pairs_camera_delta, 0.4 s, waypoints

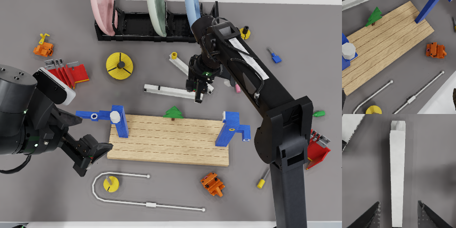R 54 -83 898, -30 33 90, -15 91 -39, 30. L -142 36 554, 54 5 84, 72 50 -48, 86. Camera 853, 4 -42 -91

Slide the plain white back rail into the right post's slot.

R: position x=-3 y=+2 z=+10 rotation rx=-0.4 ry=-0.6 rz=-0.4 grip=+1 | L: position x=+0 y=+0 z=+0 rotation rx=+0.0 ry=+0.1 rz=+0.0
